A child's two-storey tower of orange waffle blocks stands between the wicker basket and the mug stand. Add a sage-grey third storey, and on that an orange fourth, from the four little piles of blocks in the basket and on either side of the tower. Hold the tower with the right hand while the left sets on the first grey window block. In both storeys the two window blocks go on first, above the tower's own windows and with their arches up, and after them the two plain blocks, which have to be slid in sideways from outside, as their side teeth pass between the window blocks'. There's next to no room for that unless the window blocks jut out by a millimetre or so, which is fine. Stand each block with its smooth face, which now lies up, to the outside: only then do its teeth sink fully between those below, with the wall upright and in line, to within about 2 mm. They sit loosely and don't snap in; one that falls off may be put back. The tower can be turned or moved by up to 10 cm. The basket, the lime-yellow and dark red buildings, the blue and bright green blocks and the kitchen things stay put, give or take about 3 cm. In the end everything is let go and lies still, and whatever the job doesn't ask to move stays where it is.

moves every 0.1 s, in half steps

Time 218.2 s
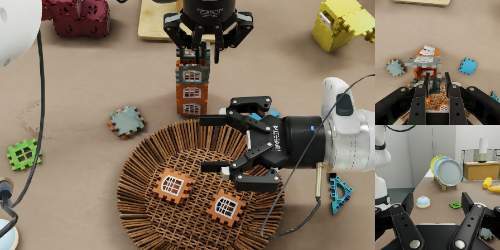C560 R499668346400500499499505600072e588581268 L504681391500600500600500501028e423597304

R499502502433500496500 L500432500
R489508509409504484500 L494396498
R481514520394506474500 L488370493
R466520531390512457500 L458352494
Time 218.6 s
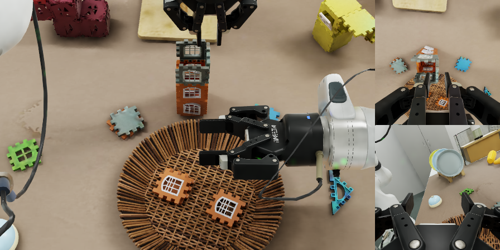C560 R498670348400507501504548588072e587581266 L504669392501600501600499501028e423596302

R467514524417510462500 L460386492
R463518526421510455500 L439386496
R473516519441508464500 L450426495
R471526528432516456500 L410422498
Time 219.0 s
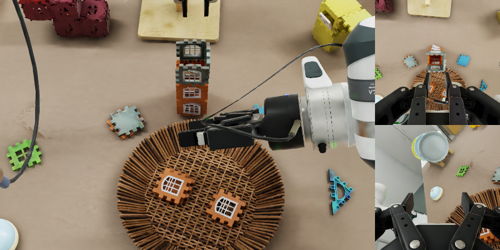C560 R492673352404529501524577559072e585581262 L497653393501600502600499501028e420593299

R477524528446516465500 L423444496
R472530531436522457500 L388428497
R473526529447518464500 L411446491
R469532534439526457500 L380450491
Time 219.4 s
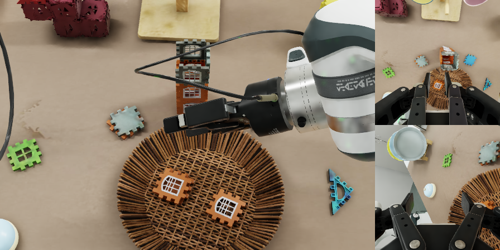C560 R489675356412548501546583532072e584581262 L484645396502600501600498501028e416590296

R469528534447526464500 L409470484
R465536539442532460500 L378474484
R468534538449532465500 L407482480
R465540541447538461500 L376488483
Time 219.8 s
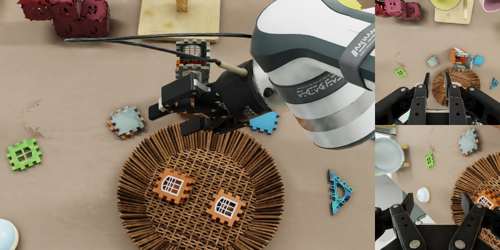C560 R486677359422563501563578505072e583581265 L472642397502600501600498501028e412588293

R465538541454538464500 L406494479
R464540543453540463500 L378498481
R464540543454542464500 L410498480
R464542543455546463500 L383498484
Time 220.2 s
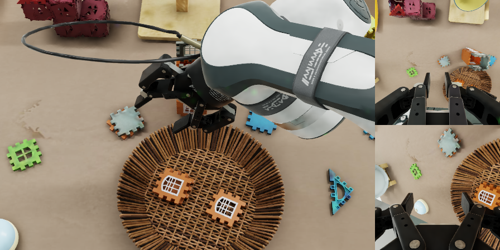C560 R482679363436577502574562474072e581583271 L457642398501600500600499501028e409585289

R466544544460548464500 L415498484
R464546546460552464500 L385498488
R469548547463552464500 L418498486
R469554550464556459500 L391498490
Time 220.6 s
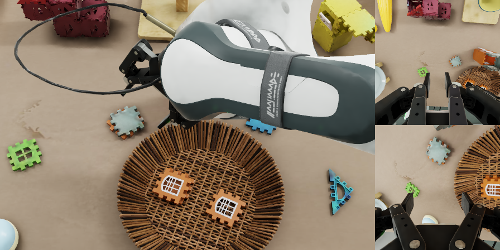C560 R477681368452587503572542445072e578586279 L442641398500600499600500501028e406584285

R476556545470550462500 L424498488
R473562548469556453500 L397500492
R483560543472546459500 L427500491
R479578550477546450500 L421500492
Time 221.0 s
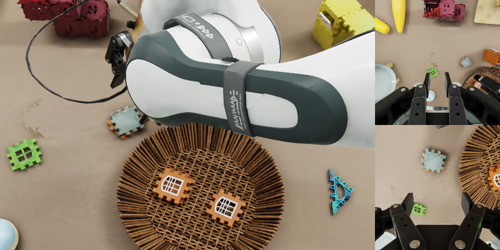C560 R472685372468595503560523424072e572591287 L429642399500600499600500501028e404583283

R477598559482544441500 L421498492
R478604557487532440500 L440498491
R477604556491520448500 L458498488
R490586546492510462500 L482498487
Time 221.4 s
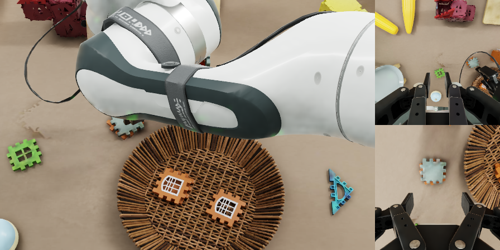C560 R467693376490600502551507414072e561600296 L420642400500600499600500501028e402583282

R506566539493506474500 L495498488
R518546531495504481500 L497498487
R525536523496502483500 L499498489
R527532515497500485500 L499498489
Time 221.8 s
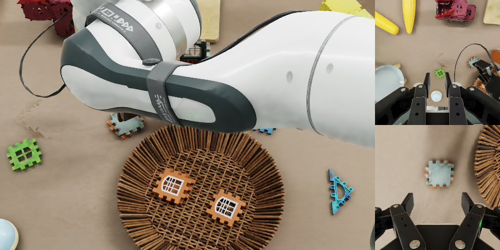C560 R465696380494600501550504413072e557606300 L420642399500600499600500501028e402583282

R528534510497500485500 L499498489
R520534507497500487500 L499498489
R512526505496500492500 L499498492
R506516502 L499500494
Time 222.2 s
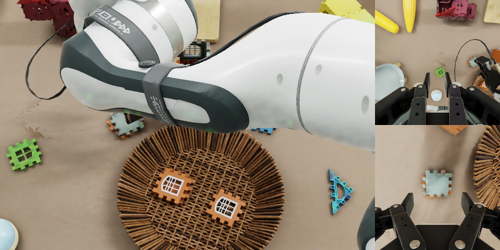C560 R468700381500600500550500413072e555608301 L420641398500600499600500501028e402582281

R502504501
R503496500
R501492498
R503494497
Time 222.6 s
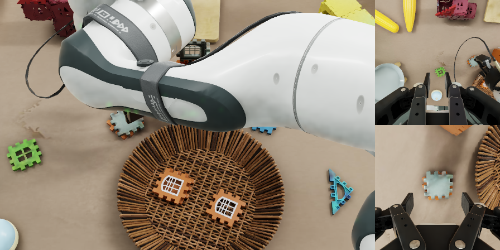C560 R468700381500600499549499413072e555609301 L420641398500600500600500501028e402582280

R503496497
R504498495
R504498495
R504498495
R504498495
R504498495
R504498495
R504498495
R504500495
R503500497
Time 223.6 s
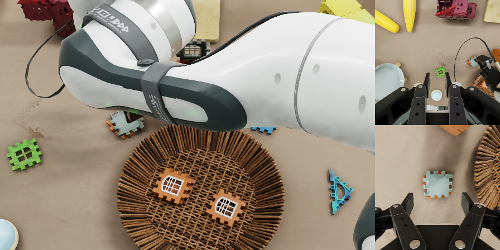C560 R468700381500600500550499413072e555609301 L420641398500600500600500501028e402582280

hold
hold
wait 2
R499510502
R499520502
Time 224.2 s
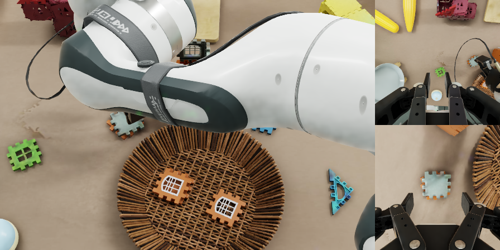C560 R468700380501600499550499413072e555609301 L420641398500600500600500501028e402582280

R499536502
R496552505502498501500
R494560508
R490564512
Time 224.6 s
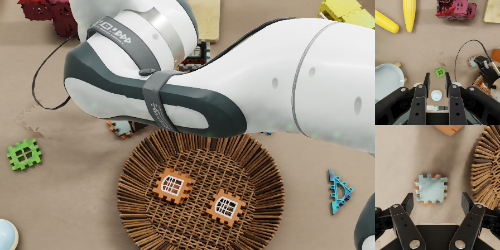C560 R470706379502600498550497413072e555609301 L420641398500600500600500501028e402582280

R488558514
R487552515
R487538515
R486530517
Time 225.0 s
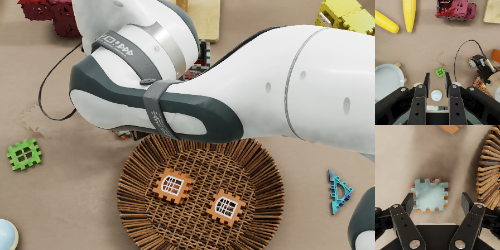C560 R470712379502600498550497413072e554610302 L420641398500600500600500501028e402582280

R486520517505498504500
R484514516505498504500
R486512514505498504500
R486512514
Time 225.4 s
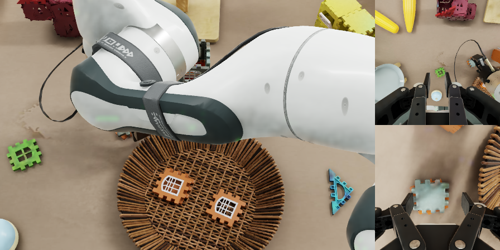C560 R470712379501600498550498413072e554611303 L420641398500600500600500501028e402582280

R487512515
R490512512
R492510509503498500460
R494504508503500500460
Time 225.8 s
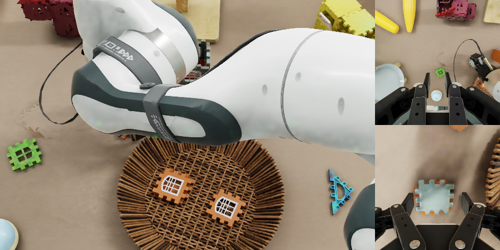C560 R469714380500600500551500414064e554612303 L420641398500600500600500501028e402582280

R495500506501500498460
R496498502500500500460
R497500500498500499460
R497500500498500499460
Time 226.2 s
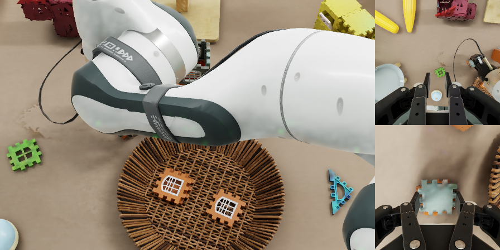C560 R468714381500600500551500414054e554612303 L420641398500600500600500501028e402582280

R498500499498500499460
hold
R503500497
R505500497
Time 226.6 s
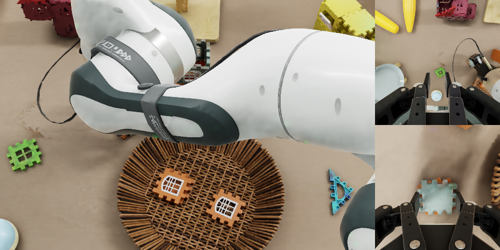C560 R468714381500600500551500414054e553612303 L420641398500600500600500501028e402582280

R505500497
R504490498 L504500495
R504480498 L508500494
R503448497500502503490 L530500476
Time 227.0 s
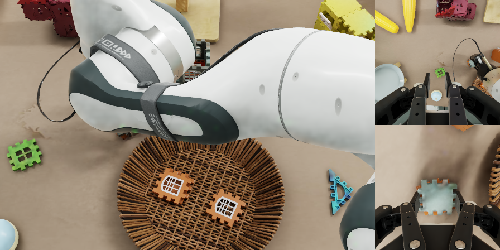C560 R468713381500600500551499414054e554612303 L420641398500600500600500501028e402582280

R501420493 L556500458
R507392472500506518490 L591500428
R511374449497512534490 L616500401
R524378415493518559490 L631500383502494504500
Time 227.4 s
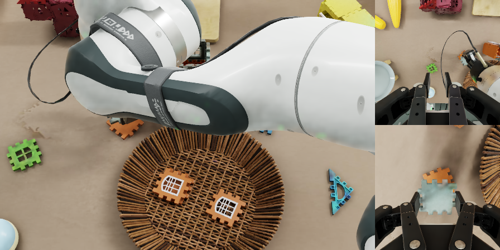C560 R465700380491600499548504412054e557607300 L434641391501600499600499498028e404581276

R534412422495516553490 L591500407502494504500
R555428403496522564490 L588502404503492503500
R557446394493524567490 L593504403503492503500
R558462402496524561490 L570508425502492501500
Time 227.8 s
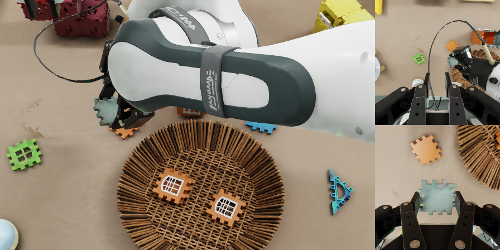C560 R465688369457590494537511408054e570593290 L451640378501600498600499498028e406580268

R568468409496524554490 L588508417503492503500
R570474425500524547490 L556506442504492501500
R566472433496524551490 L575506429504492501500
R564476452498522543490 L551506449504492501500
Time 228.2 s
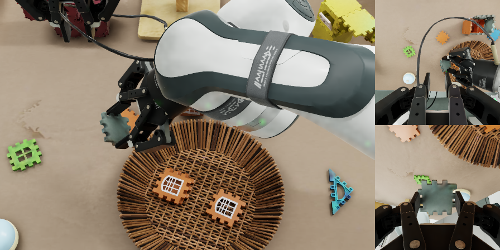C560 R468682359431572493525515404054e577586278 L462641368500600498600500497028e408580264

R567474454493524552490 L576506433504492501500
R559478463494520542490 L554506451504492501500
R562468469484520560490 L570506441506492499500
R566456477477520575490 L579508433506492499500
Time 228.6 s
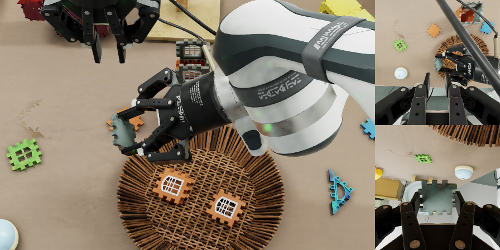C560 R471676354412548495514514402054e581583272 L473641360500600497600500497028e408580261

R570452488472520583490 L571524440506492499500
R573458496472518583490 L559538451506492499500
R562474500476514563490 L532564472506492499500
R547490497480512546490 L510584488506490499500
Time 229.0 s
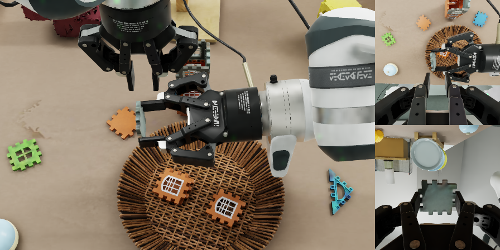C560 R479667353400508496505505400054e584583275 L483646353500600498600500497028e409580260

R529504496488508524490 L498584496506490499500
R519512495491506511490 L495578496506492499500
R516516493494506501490 L495554496506492499500
R517516496494506498490 L498534496506492499500
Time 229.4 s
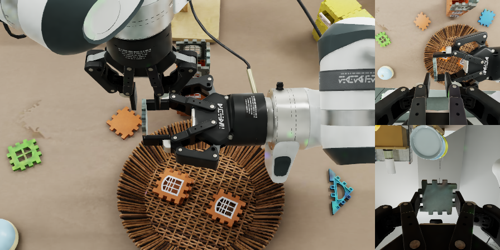C560 R480666353400499496504503400054e585584278 L482656353500600498600500498028e409580260

R518516497495508496490 L500516497506494499500
R518516497495508496490 L500508497506494499500
R517516496495506496490 L501504498506494499500
R514514493497504495490 L501504498506494499500
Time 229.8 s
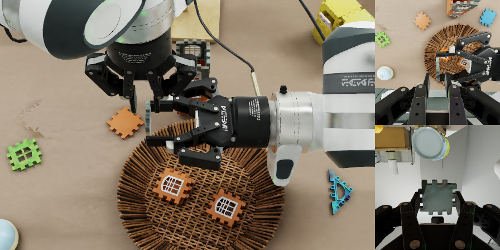C560 R481668353400498498502501400054e585584278 L482657353500600498600500498028e409580259

R508506494 L501504498506494499500
R502500494 L500504497506494499500
L498502496
L495500496
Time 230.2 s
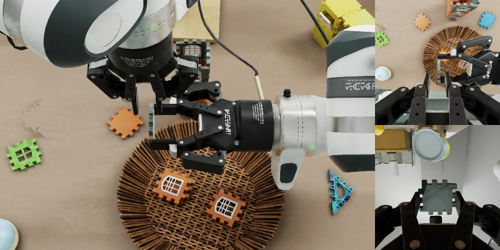C560 R482668352400500498502501400054e585584277 L483658353500600500600500501028e409580258

L497498497
R500502503
R499504504
R500502503
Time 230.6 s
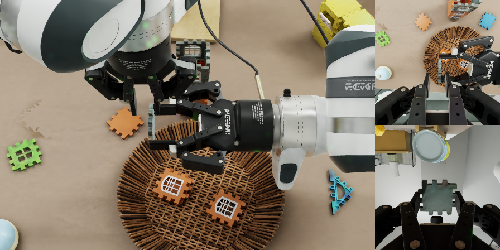C560 R482668352400501499501501400054e585584276 L482657352500600501600500501028e409580257

hold
hold
hold
hold
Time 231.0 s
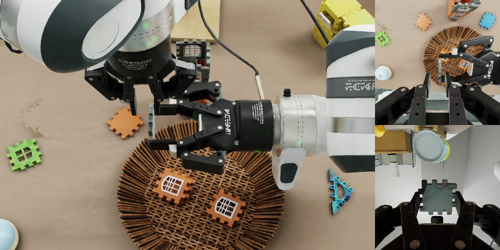C560 R482668352400501499501500400054e585584276 L482658352500600501600500501028e409580257

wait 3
L502508501
L502516501
L503530500
L501542498
L501544496
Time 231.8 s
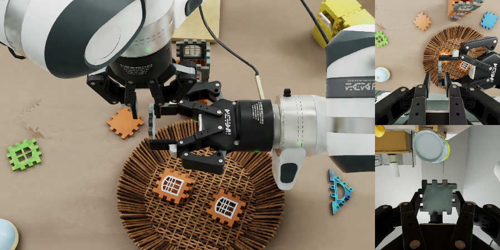C560 R482668352400501499501500400054e585584276 L482661353500600500600500501028e409580258

L501540496
L501528496
L503518497
L503510497
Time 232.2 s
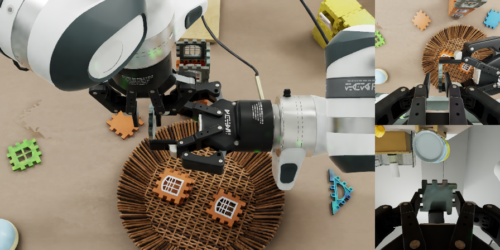C560 R482668353400501499501500400054e585584276 L482666352500600500600500501028e409580258

L503504497
L503502497
hold
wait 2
L500502497500500500472
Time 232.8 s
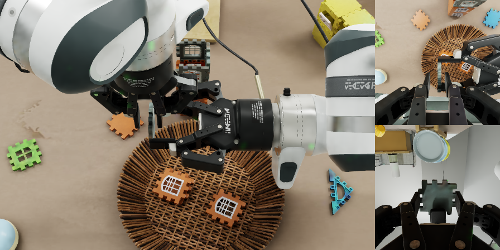C560 R482668353400501499501500400054e585584276 L483666352500600500600500501027e409580258

L498500499500500500472
L497500500500500500474
L497500500500500500490
L494500501499500502494
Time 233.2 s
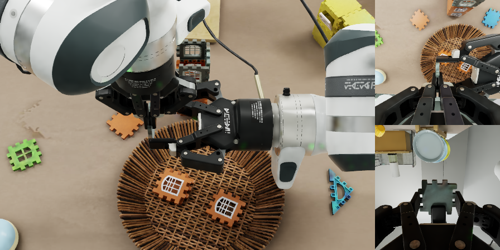C560 R482668353400501499501500400054e585584276 L483666352500600500600500501006e409580258

L494500501499500502494
L494500501499500502494
L494500501
L494500501
L494500501
L494500501
R501500498500500500518 L494500501
R501500498500500500518 L494500501
R501500498500500500518 L494500501
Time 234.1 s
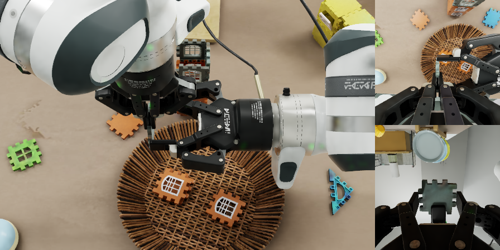C560 R482668353400501499501500400064e585584276 L483666352500600500600500501006e409580258

R500500500500500500514 L496498502
hold
L504498498
R497498497 L506498499
R497498497 L506498499
L506498499
L506498499
L506498499
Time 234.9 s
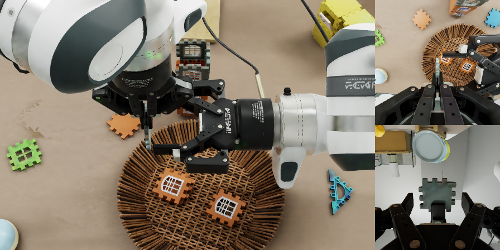C560 R482668353400501498502500400072e585584276 L482667352500600499600500501006e409580259

L504498501
R506500499
R516500500
R538500501
R564500501
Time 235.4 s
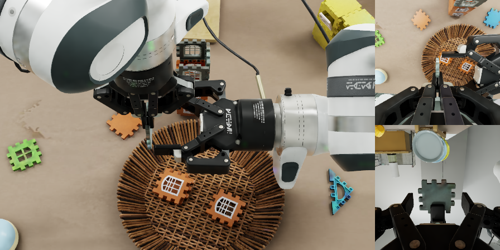C560 R483668353400500498502500400072e586584276 L482666352500600500600500501006e409580259

R585500501
R597496500
R581494497
R563492493
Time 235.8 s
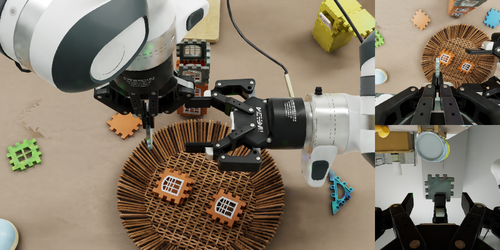C560 R494669354400500499501500400072e588583276 L483666352500600500600500501006e409580259

R537492490
R522494490
R513494490
R514494493
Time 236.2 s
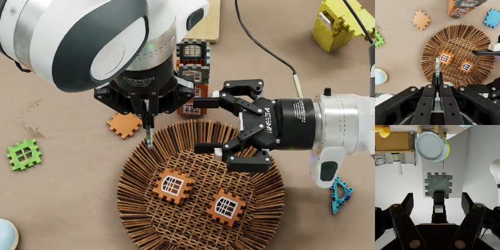C560 R496669354400500499501500400072e588583274 L483666352500600500600500501006e409580259

R514494493
R514494493
R512494495
R510494498
R507496498
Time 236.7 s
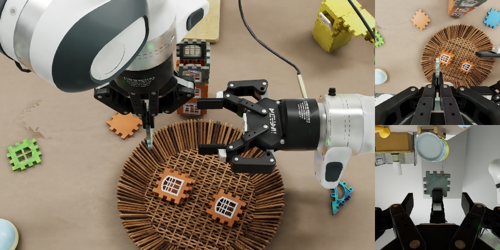C560 R498668353400501499501501400072e588582273 L483666352500600500600500501006e409580259

R501498498
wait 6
R497502503
R497502503
R497502503
hold
hold
R497502503
hold
hold
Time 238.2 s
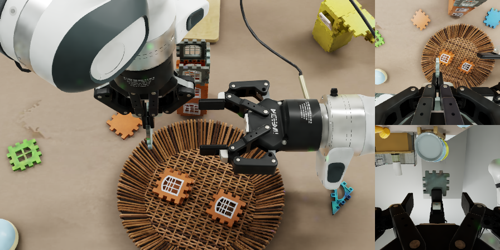C560 R498668353400501499501500400072e588582272 L483666352500600500600500501006e409580259

hold
hold
hold
hold
hold
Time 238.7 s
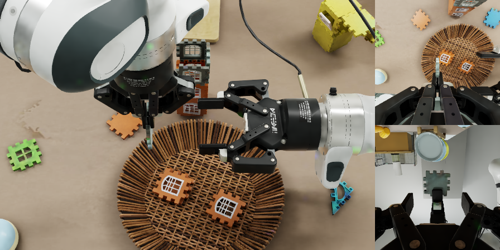C560 R498668353400501499501500400072e588582273 L483666352500600500600500501006e409580259

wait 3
L500498503500510500494
L499498507500518500494
L500500518501546498494
L501500530500570497494
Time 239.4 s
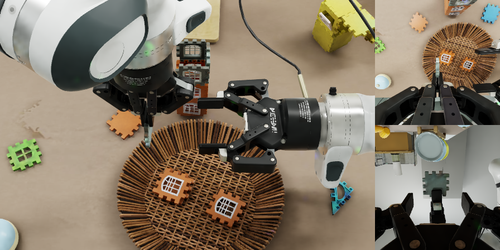C560 R498668353400501499501500400072e588582273 L482666353500600500599500487006e409580259

L504502545501596496494
L509504555501612496494
L514506558501624496494
L517508561501628496494
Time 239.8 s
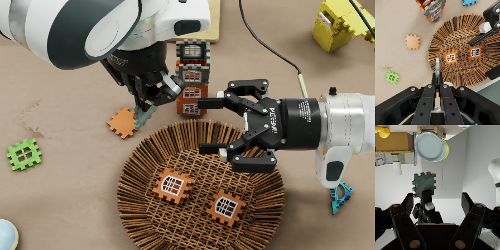C560 R498668353400501499501500400072e588582273 L481665359501600501577500436006e410580264

L518508562501630496494
L518508562502632494494
L520508564504632495494
L520508564505632494494
